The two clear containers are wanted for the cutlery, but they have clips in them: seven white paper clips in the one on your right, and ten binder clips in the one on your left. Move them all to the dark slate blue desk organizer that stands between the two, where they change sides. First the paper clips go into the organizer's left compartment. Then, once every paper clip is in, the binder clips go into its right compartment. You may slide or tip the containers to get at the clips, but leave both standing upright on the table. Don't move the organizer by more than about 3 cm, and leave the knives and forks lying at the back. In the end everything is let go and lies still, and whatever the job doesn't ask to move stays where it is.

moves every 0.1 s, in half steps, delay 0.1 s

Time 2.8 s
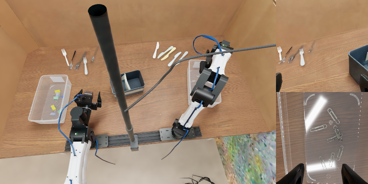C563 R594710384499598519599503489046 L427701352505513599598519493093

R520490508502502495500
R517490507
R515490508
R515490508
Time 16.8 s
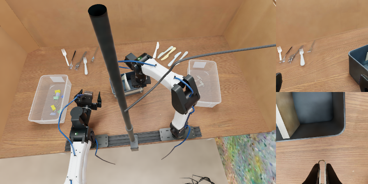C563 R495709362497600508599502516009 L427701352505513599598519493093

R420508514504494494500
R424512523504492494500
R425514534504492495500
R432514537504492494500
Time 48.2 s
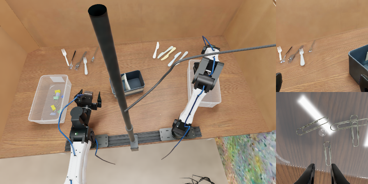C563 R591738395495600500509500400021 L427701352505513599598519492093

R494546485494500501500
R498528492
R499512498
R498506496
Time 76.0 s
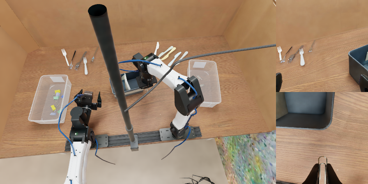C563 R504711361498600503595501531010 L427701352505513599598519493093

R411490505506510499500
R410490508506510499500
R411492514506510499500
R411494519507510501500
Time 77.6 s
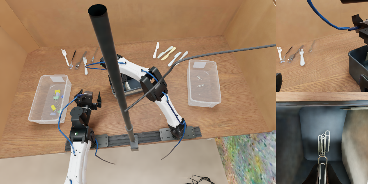C563 R464726374497600505597502526010 L427701352505513599598519493093

R500538496504500494500
R500534496504500494500
R500532496504500494500
R500534496
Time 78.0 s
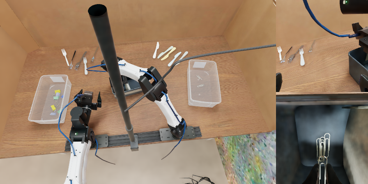C563 R464731374497600505597501526010 L427701352505513599598519493093

R497534495
R499534494
R499534494
R500530496
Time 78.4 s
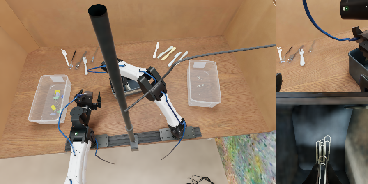C563 R464734374497600506597501526010 L427701352505513599598519493093

R500524496
R500518496
R498516496
R498516496
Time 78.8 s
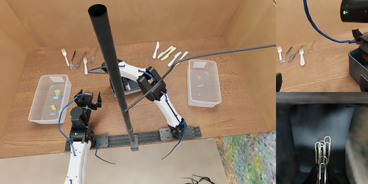C563 R464735374498600505597501526010 L427701352505513599598519493093

R498516496
R500514496
R501508497
hold
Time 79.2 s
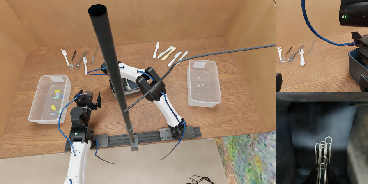C563 R464737373499600506597499526010 L427701352505513599598519493093

hold
hold
hold
hold
R500500500498500501514
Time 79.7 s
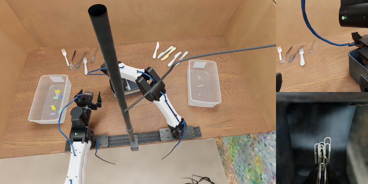C563 R464737373500600507597498525010 L427701352505513599598519493093

R500500500498500501510
hold
hold
hold
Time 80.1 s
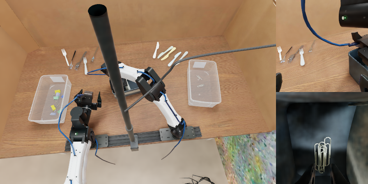C563 R464737373500600507597498525020 L427701352505513599598519493093

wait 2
R499454498
R500410500
R489384510504500507500
R478378518509500513500
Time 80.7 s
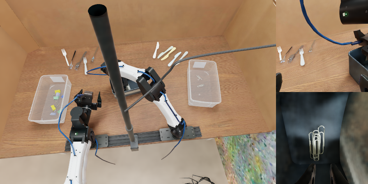C563 R466732371504600503597495526020 L427701352505513599598519493093

R497386515508500512500
R513390516508500512500
R538406517507498510500
R557410520508496512500
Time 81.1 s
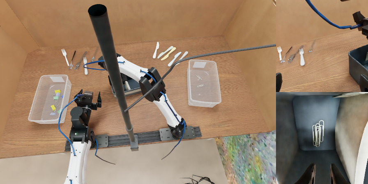C563 R467721371505600502596495526020 L427701352505513599598519493093

R577424523508496512504
R591446514506496508500
R590464510503494505500
R588472509503492505500
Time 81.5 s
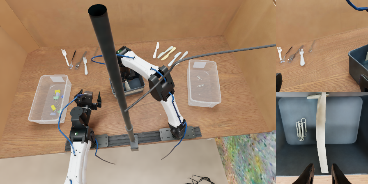C563 R479713374503600503597497525023 L427701352505513599598519493093

R588472509503492505500
R588470509504492507500
R586470510505492506508
R588472509505490506508
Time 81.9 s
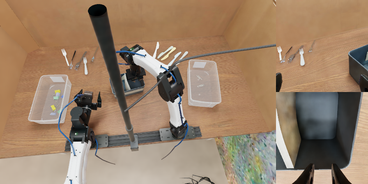C563 R494713375503600500597497526025 L427701352505513599598519493093

R586474510505490506500
R588474509505490506500
R587474507505490504500
R585476508505490504500
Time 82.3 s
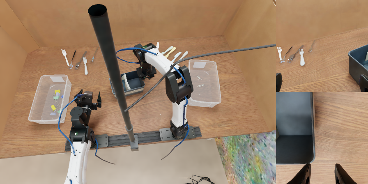C563 R509713377502600499596498527030 L427701352505513599598519493093

R585478508505488504507
R587478507505488504507
R586478505505488504500
R586478505506488504500
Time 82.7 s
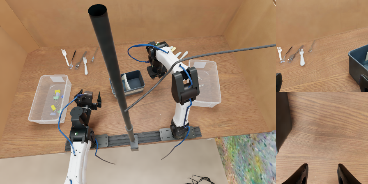C563 R523713379502600498596498528037 L427701352505513599598519493093

R585480504506488504500
R585480504506488504500
R586480505506488504508
R586480505505488502508
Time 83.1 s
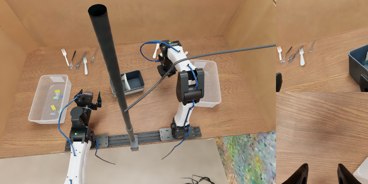C563 R538713380502600497596499530039 L427701352505513599598519493093

R583480504505488502500
R583480504504488503500
R587480507505488502500
R586480510504488500500
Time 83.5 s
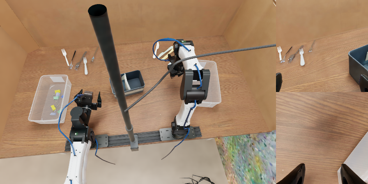C563 R553713380501600496595500531044 L427701352505513599598519493093

R585480517504488500508
R586484519504488500508
R590486517504488500500
R591484514504488498500
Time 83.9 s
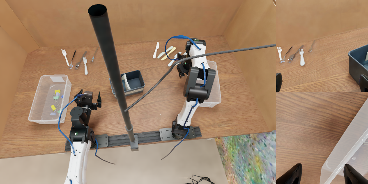C563 R567712382500600496595501533052 L427701352505513599598519493093

R591482514504488498500
R589484515504490498500
R591488514504490498506
R592492513503490496506
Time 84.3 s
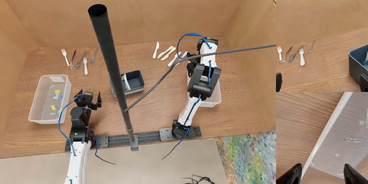C563 R581713383499600495594502534053 L427701352505513599598519493093

R591494511503490496500
R584508511503490496500
R579522509502490495500
R558542508502490495500
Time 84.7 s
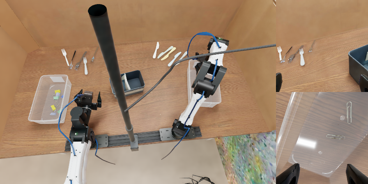C563 R594716384499600494593503536057 L427701352505513599598519493093

R543552509503492496500
R525538501501494497500
R510542488
R508542489
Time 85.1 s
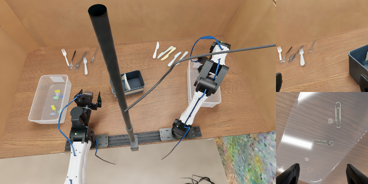C563 R600723387501600496592501539057 L427701352505513599598519493093

R506540490
R506536490
R506530490
R506524490
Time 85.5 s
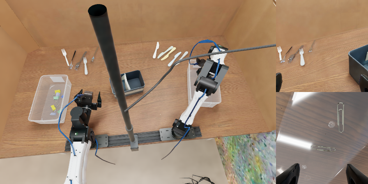C563 R600730387501600496592501539057 L427701352505513599598519493093

R506520490
R507518492
R507520492
R506514490
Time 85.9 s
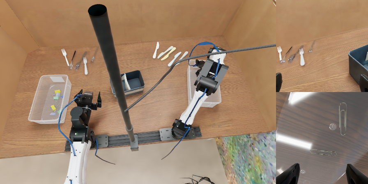C563 R600733387501600496592501539057 L427701352505513599598519493093

R506512490
R507510492
R507508492
R507506492
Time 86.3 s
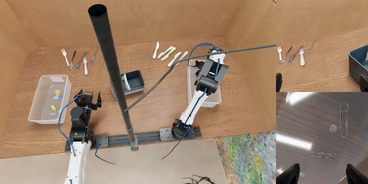C563 R600735386501600496592501539057 L427701352505513599598519493093

R507504492
R507502492
R508502494
R508502494
R508500494
R506500495
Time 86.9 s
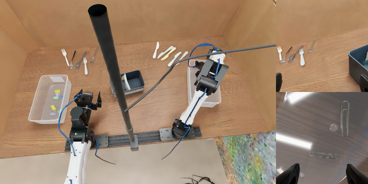C563 R600735386501600495592501540057 L427701352505513599598519493093

hold
hold
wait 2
R502512495500516500500
R503524489500534500500
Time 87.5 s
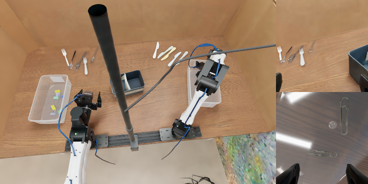C563 R601736385501600495592501539057 L427701352505513599598519493093

R503542487500538500500
R502552490500538500500
R498548492499526503500
R496538493497518504500
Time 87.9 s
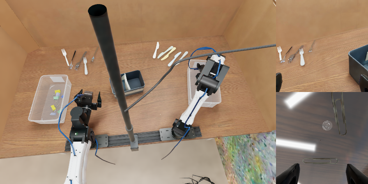C563 R602742384501600495597500526057 L427701352505513599598519493093

R497520499499510503500
R498508501501508502500
R498506501
R498506501
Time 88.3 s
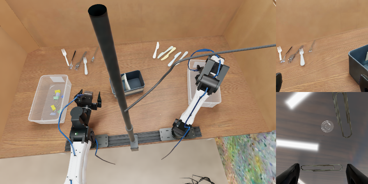C563 R602745383501600494597501522057 L427701352505513599598519493093

R498506501
R498506501
R498506501500504500495
R498506501500504500495
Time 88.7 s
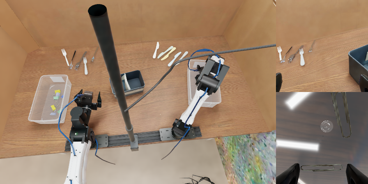C563 R602745383501600494598501521057 L427701352505513599598519493093

R498506501500504500492
R498506501500504500492
R500506500500502500492
R499506498500502500492
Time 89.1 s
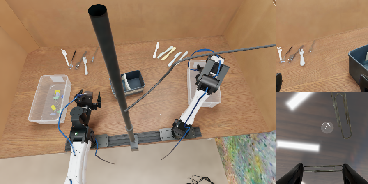C563 R602745383500600495598501521049 L427701352505513599598519493093

R499506498500502500495
R499506498498502501495
R499506498498502501506
R500506500
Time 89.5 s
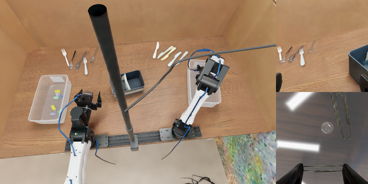C563 R602745383500600495598501521049 L427701352505513599598519493093

R500494500
R500482500
R500438500
R502394504502502499500
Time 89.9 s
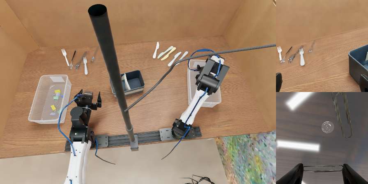C563 R601745382499600493598503521049 L427701352505513599598519493093

R512356523521502496500
R518332536538502494500
R516364532535502493500
R510396529529500496500
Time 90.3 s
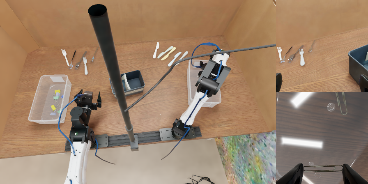C563 R601730381498600494598503519049 L427701352505513599598519493093

R499422521522498500500
R498438517518498500500
R501440520519498497500
R504444521516496496500
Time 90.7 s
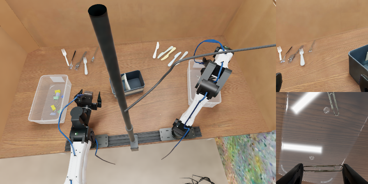C563 R602724381497600499598503518049 L427701352505513599598519493093

R503448519516496496500
R503452519514498497500
R502454517513498495500
R503460514512498496500
